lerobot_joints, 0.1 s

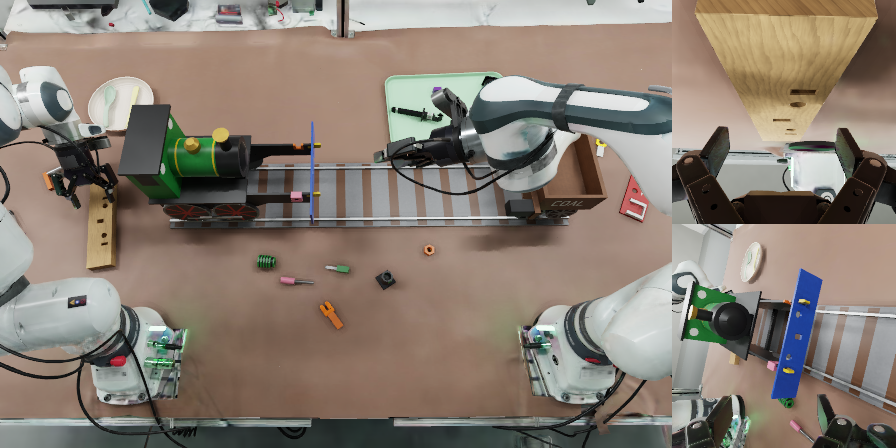R joints 37 -15 10 -146 94 151 -44, 330 -79 294, 10 80 -59, 25 -59 -77, 70. L joints 9 31 10 -117 1 104 8, 339 684 49, -70 -14 -70, 20 -98 -1, 85. Camera -92 21 1039, 35 1 -94, 0 -100 -1
{"right_j1.pos": 37.1, "right_j2.pos": -14.8, "right_j3.pos": 10.3, "right_j4.pos": -146.4, "right_j5.pos": 94.4, "right_j6.pos": 150.5, "right_j7.pos": -43.7, "right_grip.pos": 82, "left_j1.pos": 9.0, "left_j2.pos": 30.9, "left_j3.pos": 10.4, "left_j4.pos": -117.0, "left_j5.pos": 1.5, "left_j6.pos": 103.9, "left_j7.pos": 8.2, "left_grip.pos": 100}

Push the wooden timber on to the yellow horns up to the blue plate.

{"right_j1.pos": 37.1, "right_j2.pos": -16.5, "right_j3.pos": 10.5, "right_j4.pos": -147.9, "right_j5.pos": 92.7, "right_j6.pos": 151.2, "right_j7.pos": -43.0, "right_grip.pos": 82, "left_j1.pos": 8.9, "left_j2.pos": 29.7, "left_j3.pos": 10.7, "left_j4.pos": -118.3, "left_j5.pos": 2.5, "left_j6.pos": 104.7, "left_j7.pos": 8.7, "left_grip.pos": 100}
